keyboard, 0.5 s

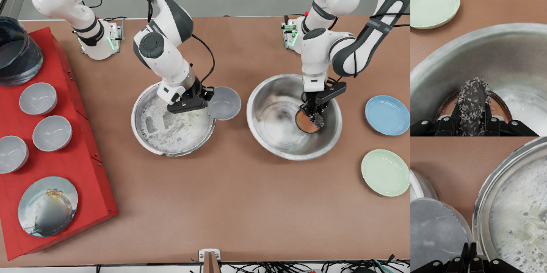R -8 817 414, 36 93 1, -93 36 -3, 5. L 455 937 408, 28 82 -51, -88 0 -48, 33. Camera 1046, -1 95 33, 100 1 0

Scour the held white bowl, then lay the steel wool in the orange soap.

R> x5 L> a2 f35 w3 x33
